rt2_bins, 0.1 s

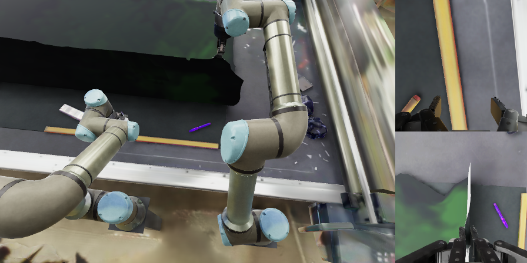R 662 -44 405, 6 1 -100, -100 -2 -6, 9. L 368 425 99, 1 0 -100, -99 14 -1, 70. Camera -85 -3 1070, 46 2 -89, 10 -99 2

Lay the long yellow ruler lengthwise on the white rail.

0 128 128 128 128 128 128 255 131 122 118 128 127 132 51
